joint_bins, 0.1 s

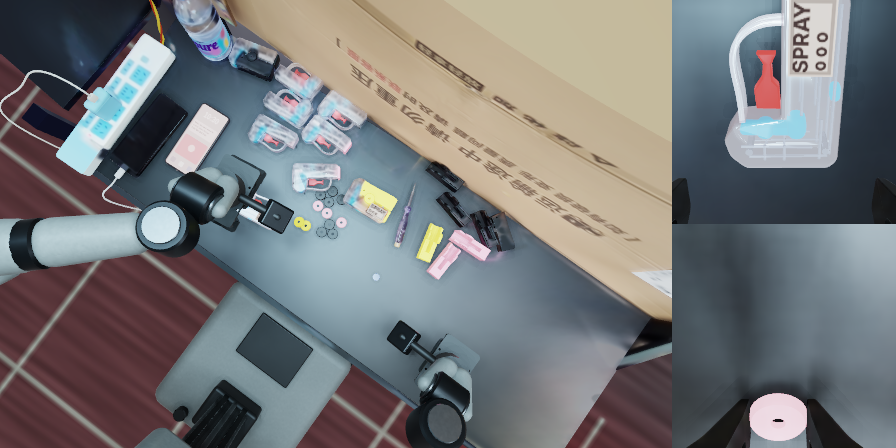R joints -48 57 -73 -103 -16 41 -57, 395 -265 13, -1 -14 -99, 100 0 -1, 20. L joints -29 55 -45 -123 -33 55 -81, 421 206 79, 1 0 -100, -99 -14 -1, 67. Camera 441 -2 834, 6 6 -100, 59 -81 -1

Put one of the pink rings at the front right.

126 130 128 125 129 129 127 90 131 126 128 133 127 126 132 190
